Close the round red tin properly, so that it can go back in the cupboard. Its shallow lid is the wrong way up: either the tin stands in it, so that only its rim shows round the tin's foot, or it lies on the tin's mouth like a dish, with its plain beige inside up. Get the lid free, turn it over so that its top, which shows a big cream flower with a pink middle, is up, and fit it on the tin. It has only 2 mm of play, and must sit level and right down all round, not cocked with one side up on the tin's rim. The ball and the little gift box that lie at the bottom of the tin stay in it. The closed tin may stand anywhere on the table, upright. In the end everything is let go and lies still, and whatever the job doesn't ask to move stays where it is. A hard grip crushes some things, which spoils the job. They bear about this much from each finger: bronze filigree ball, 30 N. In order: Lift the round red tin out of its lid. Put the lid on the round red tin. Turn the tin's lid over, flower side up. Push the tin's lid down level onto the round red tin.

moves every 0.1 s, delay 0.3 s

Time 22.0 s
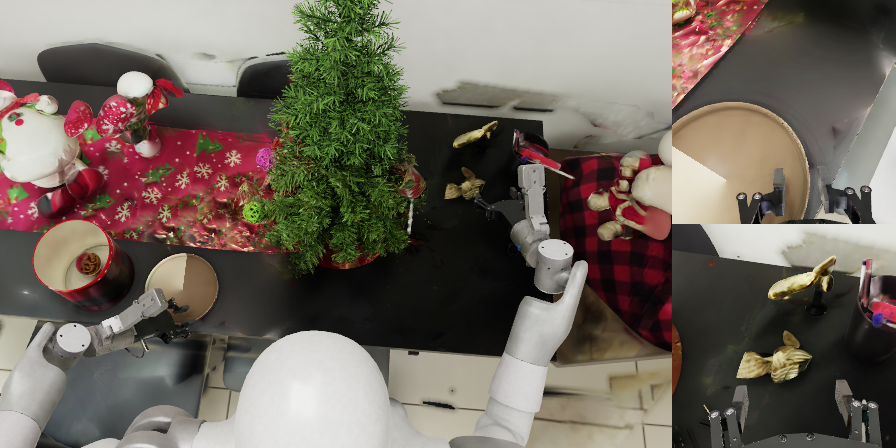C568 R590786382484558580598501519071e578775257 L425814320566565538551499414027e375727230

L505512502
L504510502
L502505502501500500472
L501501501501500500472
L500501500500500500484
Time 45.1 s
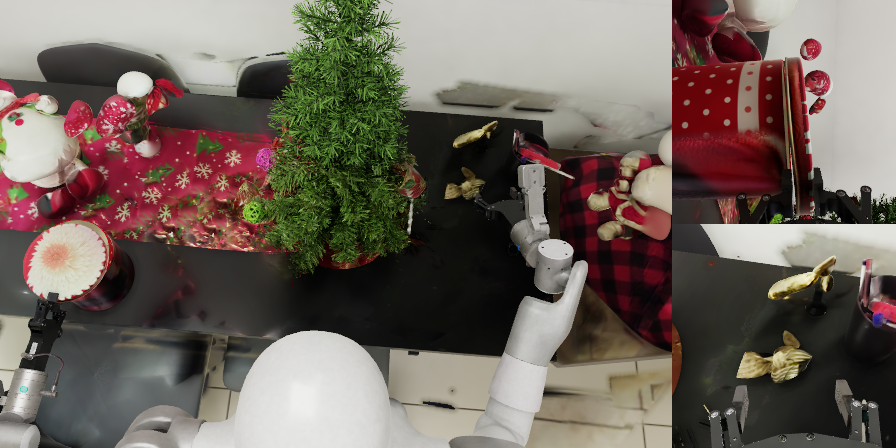C568 R590786382484558580598501519071e578775257 L367779322514500599499400501018e400742200

L500500501500500500517
L499499500500500500508
L500499500
hold
hold
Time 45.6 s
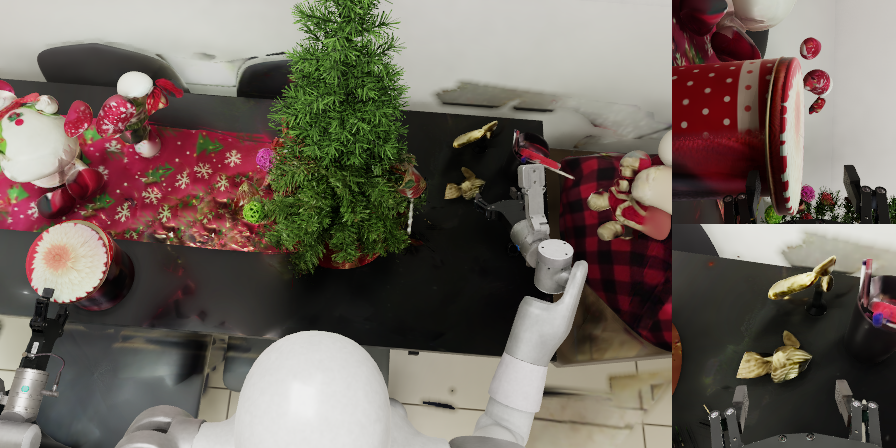C568 R590786382484558580598501519071e578775257 L368779323514500599500400500069e400743200

hold
L499500494
L498500488
L497501485
L497502488
L498496491
L499490492
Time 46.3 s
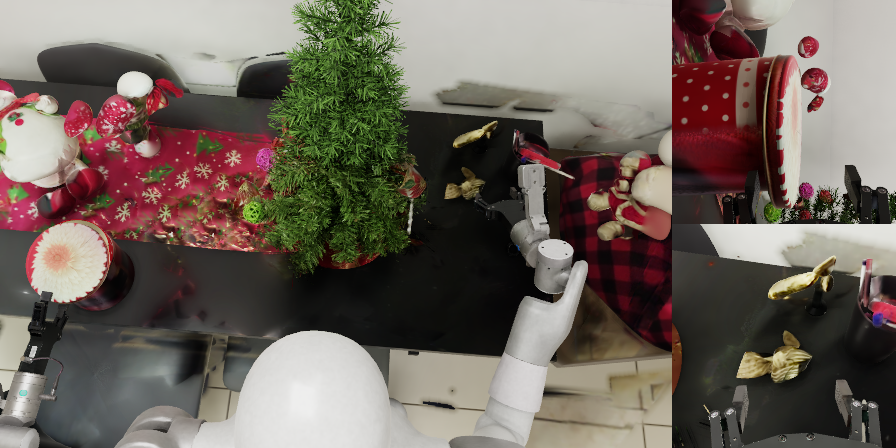C568 R590786382484558580598501519071e578775257 L367779320514500599500400500070e401742199

L499492495
L500494500
L501491504
L501493506
L501498507
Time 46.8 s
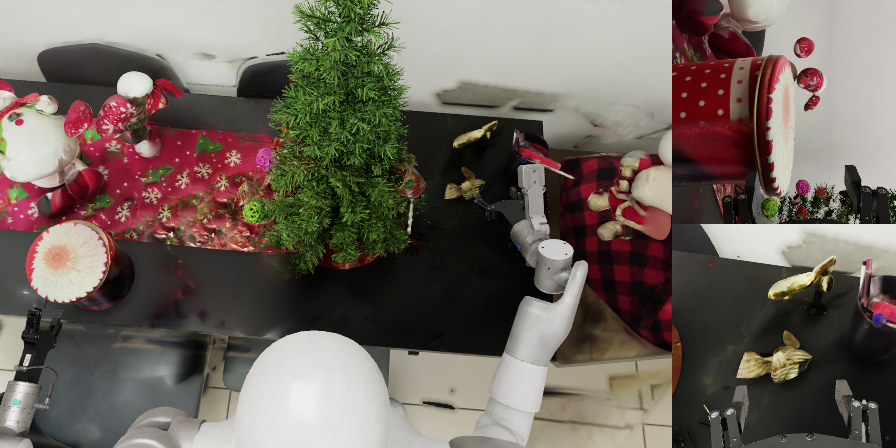C568 R590786382484558580598501519071e578775257 L367776317514500599500400500070e402739197

L501500508e502508503
L502499508e503510503
L501498505
L501499504
L501500504
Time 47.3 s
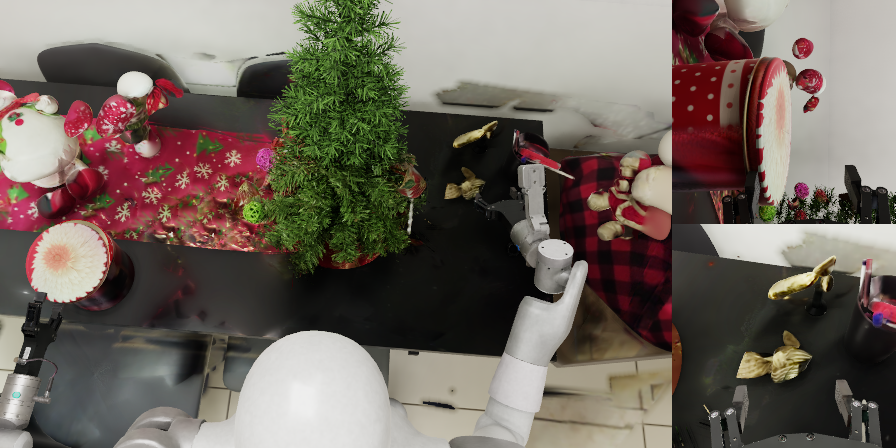C568 R590786382484558580598501519071e578775257 L367775320514501599500400501070e402740198

L501500505
L501500506
L501500506
L501500505e503508503
L501500505e504509503
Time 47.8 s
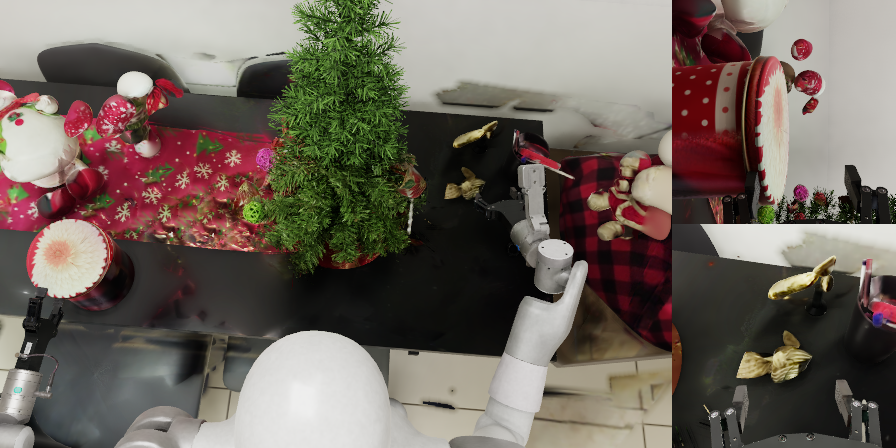C568 R590786382484558580598501519071e578775257 L367774322514500599500400500070e402742199

L500499505
L500499505
L501499505
L501500506
L501500504
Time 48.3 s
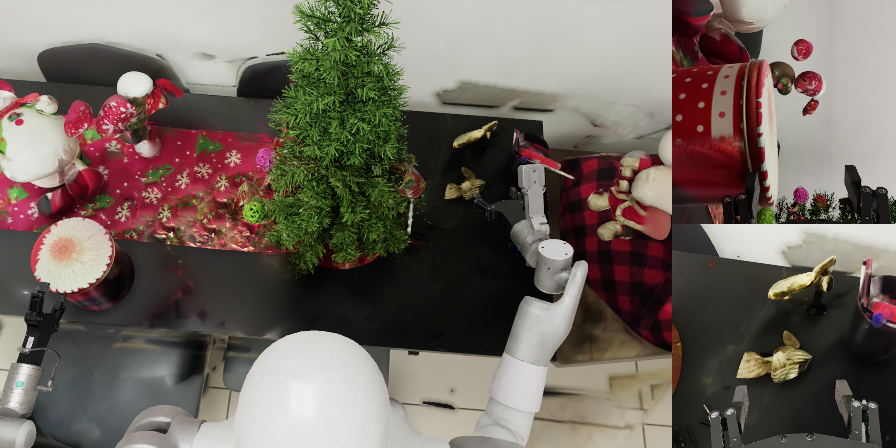C568 R590786382484558580598501519071e578775257 L368774324514500599500400500070e402744200

L501500502
Le504505501
Le504505501
hold
hold
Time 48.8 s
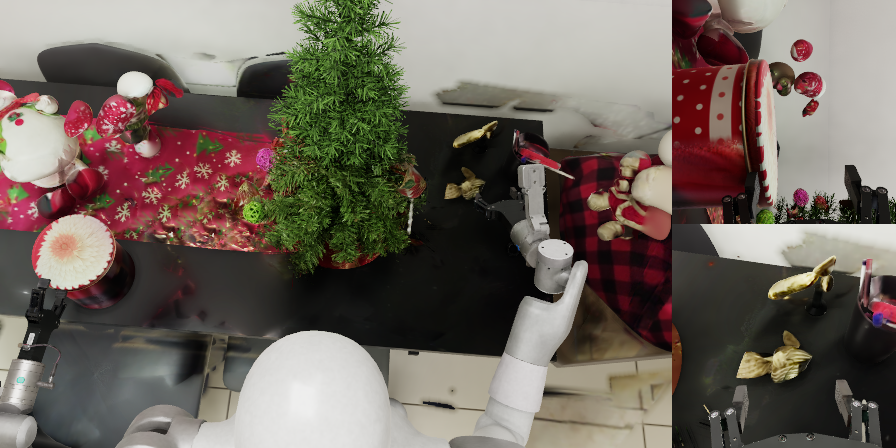C568 R590786382484558580598501519071e578775257 L368774326514500599500400500070e402745201

hold
L499500494
L498499489
L497500487
L498501488
L498501490
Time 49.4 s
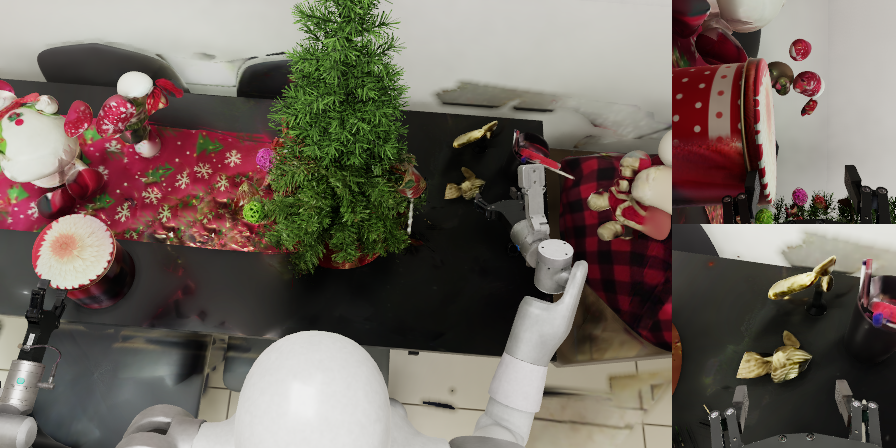C568 R590786382484558580598501519071e578775257 L368774325514500599500400500070e403746200

L498500491
L499498492
L499498492
L499497493
L499498493e506502497
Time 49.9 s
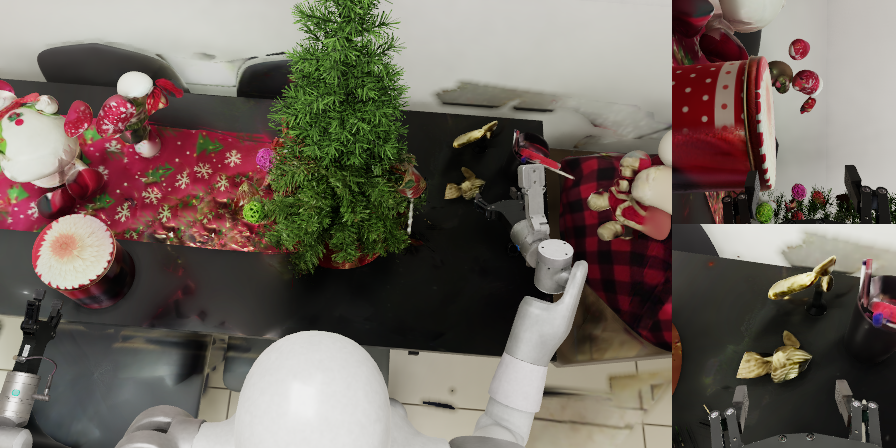C568 R590786382484558580598501519071e578775257 L367773320514500599500400500070e405744198

L500498494e506503497
L499498495
L500498497
L500494496
L500489495
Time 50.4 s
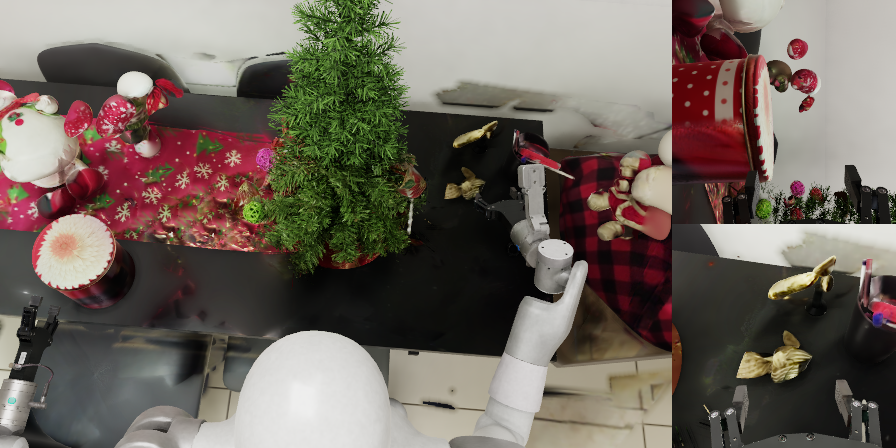C568 R590786382484558580598501519071e578775257 L366772317514500599500400500070e406743196

L499488495
L500493497
L501498498
L500501499
hold
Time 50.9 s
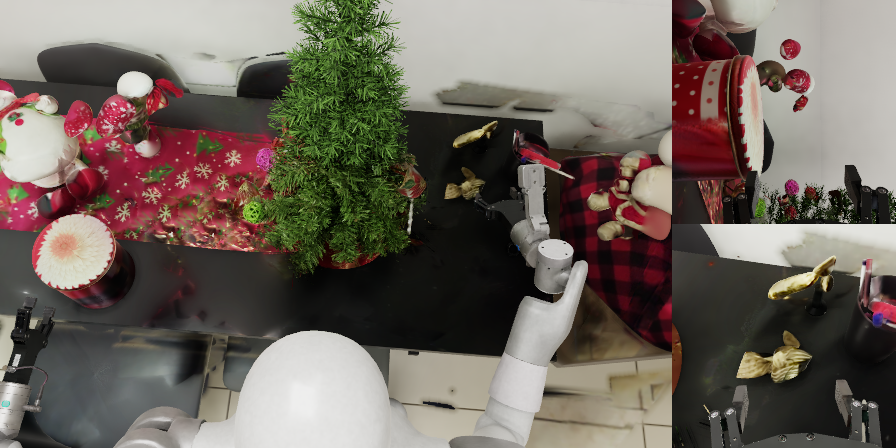C568 R590786382484558580598501519071e578775257 L366768315514500599500400500070e407741195

hold
hold
hold
hold
hold
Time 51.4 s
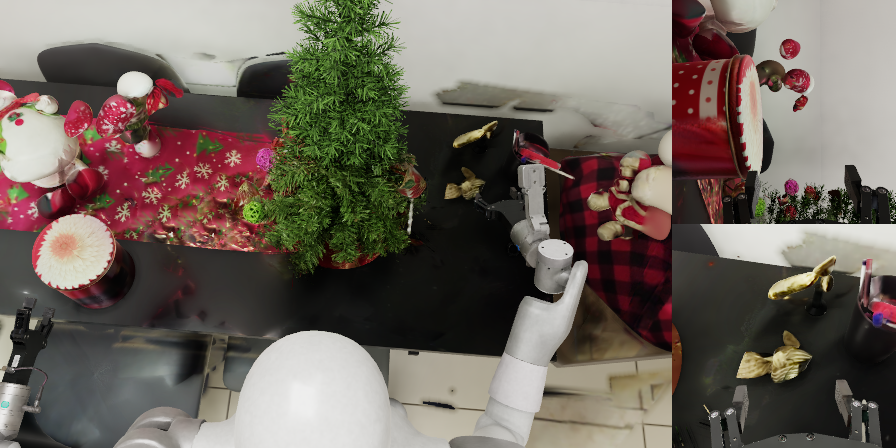C568 R590786382484558580598501519071e578775257 L366768315514500599500400500070e407741194

hold
hold
hold
hold
hold
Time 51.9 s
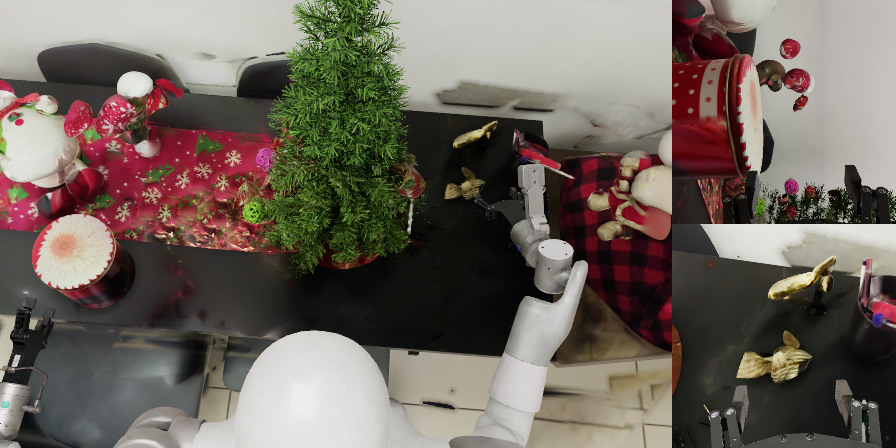C568 R590786382484558580598501519071e578775257 L366768315514500599500400500070e407741194

hold
hold
hold
hold
hold
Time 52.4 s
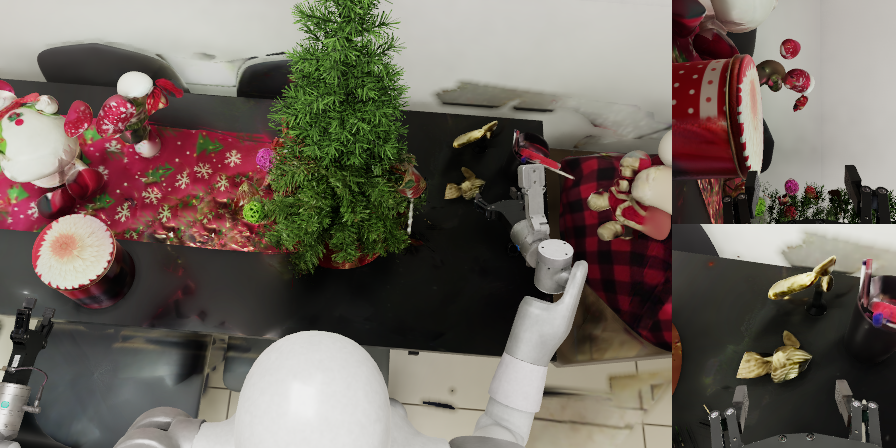C568 R590786382484558580598501519071e578775257 L366768315514500599500400500070e407741194

done
